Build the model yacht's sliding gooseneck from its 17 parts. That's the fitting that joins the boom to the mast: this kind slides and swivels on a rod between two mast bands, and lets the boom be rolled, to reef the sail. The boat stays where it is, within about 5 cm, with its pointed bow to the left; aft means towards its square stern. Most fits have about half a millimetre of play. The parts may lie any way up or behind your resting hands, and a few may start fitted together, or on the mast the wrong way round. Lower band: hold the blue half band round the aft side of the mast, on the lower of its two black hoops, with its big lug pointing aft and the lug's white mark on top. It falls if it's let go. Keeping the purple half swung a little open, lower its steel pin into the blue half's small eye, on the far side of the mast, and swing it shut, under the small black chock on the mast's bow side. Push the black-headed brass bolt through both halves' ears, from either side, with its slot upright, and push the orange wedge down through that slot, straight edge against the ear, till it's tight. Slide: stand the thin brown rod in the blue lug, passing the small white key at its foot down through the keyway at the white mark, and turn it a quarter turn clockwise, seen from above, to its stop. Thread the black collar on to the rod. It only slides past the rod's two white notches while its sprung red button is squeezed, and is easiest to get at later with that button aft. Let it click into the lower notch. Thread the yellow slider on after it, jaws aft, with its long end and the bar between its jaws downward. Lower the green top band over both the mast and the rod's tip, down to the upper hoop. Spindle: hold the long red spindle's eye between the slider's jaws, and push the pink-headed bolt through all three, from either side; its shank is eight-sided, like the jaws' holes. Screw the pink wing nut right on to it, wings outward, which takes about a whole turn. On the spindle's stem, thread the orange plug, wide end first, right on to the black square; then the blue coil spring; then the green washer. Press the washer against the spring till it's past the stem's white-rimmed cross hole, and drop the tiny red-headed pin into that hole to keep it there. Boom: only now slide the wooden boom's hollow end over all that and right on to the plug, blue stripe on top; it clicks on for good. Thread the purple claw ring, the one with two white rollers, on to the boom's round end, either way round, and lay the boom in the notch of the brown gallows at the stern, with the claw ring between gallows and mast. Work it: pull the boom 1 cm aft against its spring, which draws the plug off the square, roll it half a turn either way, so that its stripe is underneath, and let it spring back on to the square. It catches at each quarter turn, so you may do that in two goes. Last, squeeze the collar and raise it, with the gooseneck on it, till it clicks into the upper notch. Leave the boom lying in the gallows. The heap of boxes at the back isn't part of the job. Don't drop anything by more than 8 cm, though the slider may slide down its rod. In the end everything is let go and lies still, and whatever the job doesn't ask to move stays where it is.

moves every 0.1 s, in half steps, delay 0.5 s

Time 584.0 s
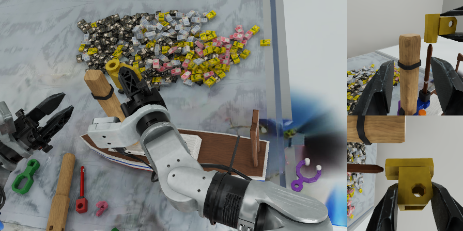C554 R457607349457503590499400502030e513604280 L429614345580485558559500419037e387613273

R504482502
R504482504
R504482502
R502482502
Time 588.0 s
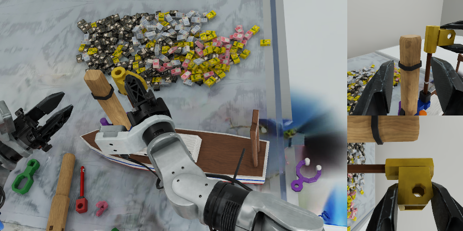C554 R458612349458498591503400499030e512607278 L429614346580484558559501419037e387613273

R498512498
R500516498
R500518498
R502520498
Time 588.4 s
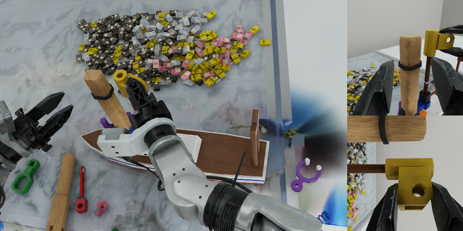C554 R458614349458498591503400499030e511607278 L429614346580484558559501419037e387613273

R504524500
R500500500500500500490
hold
hold
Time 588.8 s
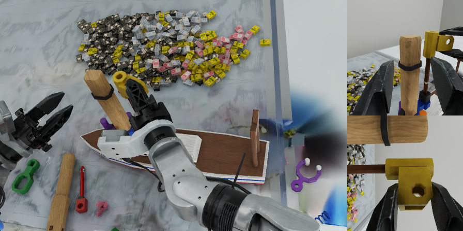C554 R457614349457496590504400497030e511608278 L429614346580484558559501419037e387613273

hold
hold
R502506500
R502508498496500498490
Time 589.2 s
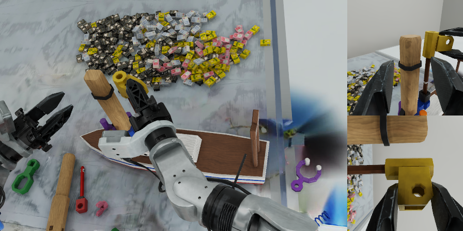C554 R457614349457494590505400496030e510608278 L429614346580484558559501419037e387613273

R502512498
R502516500
R502520500
R502522500
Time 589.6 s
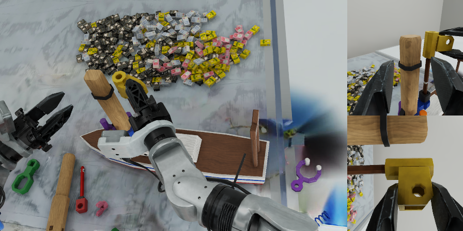C554 R457614349457495590504400496030e510608278 L429614346580484558559501419037e387613273

R502526498
R502530498494500499490
R502532498494500497490
R502534498492500497490
R502538498492502497490
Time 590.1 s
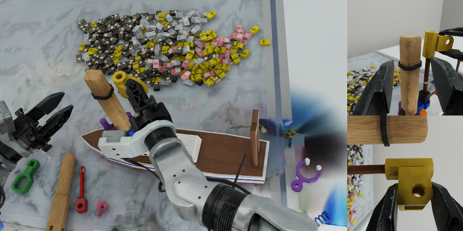C554 R457614349457494590505400495030e510608278 L429614346580484558559501419037e387613273

R500500500500500500490
R500500500
R498504498
R500506500
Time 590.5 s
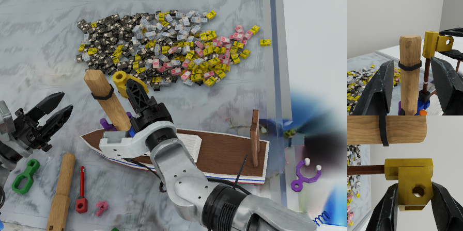C554 R457614349457491590505400493030e510608278 L429614346580484558559501419037e387613273

R500506500
R500510498494500501490
R502512498492500499490
R502516498492500499490
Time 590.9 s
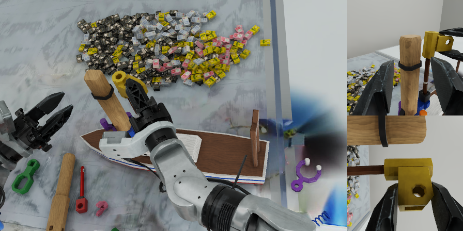C554 R457614349457490590505400492030e510608278 L429614346580484558559501419037e387613273

R502520498494500499490
R502522498
R502526498
R502530498494500499490
R502532498492500499490
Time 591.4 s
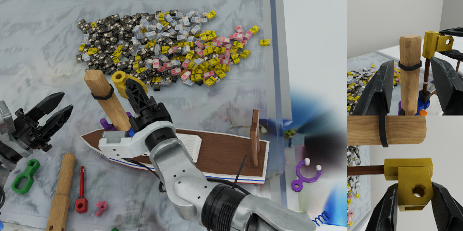C554 R457614349457491590505400493030e510608278 L429614346580484558559501419037e387613273

R502536498492500499490
R502538498492502497490
R504542498490502497490
R504546498487502495490
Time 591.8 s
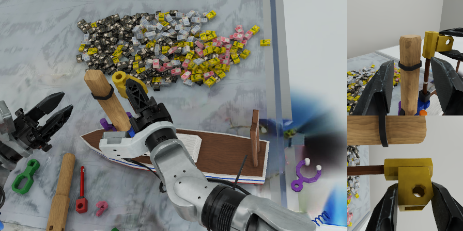C554 R457614349457490590506401492030e510608278 L429614346580484558559501419037e387613273

R500500500500500500490
hold
hold
R500506500
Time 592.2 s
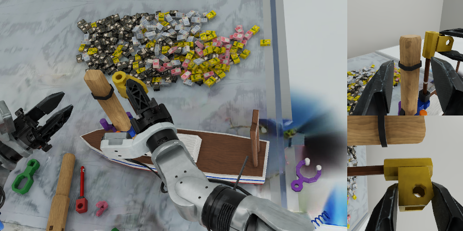C554 R457614349456487589507401489031e509609277 L429614346580484558559501419037e387613273

R500508500
R500508500
R502504498494500499490
R504498498492500497490
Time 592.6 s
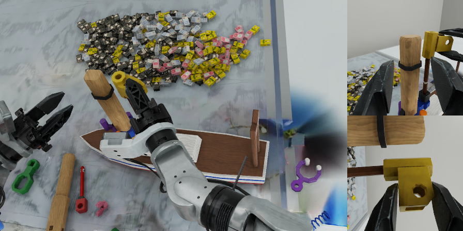C554 R457614350457487589507401489031e509609278 L429614346580484558559501419037e387613273

R502498496492500497490
hold
hold
hold
R500494500
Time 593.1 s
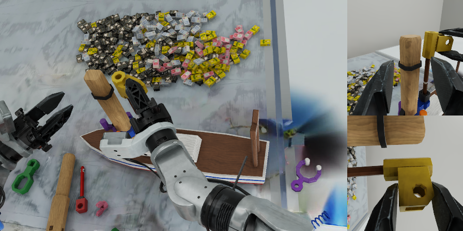C554 R457614349456488589507401490031e509609278 L429614346580484558559501419037e387613273

hold
hold
R500500502
R500502502
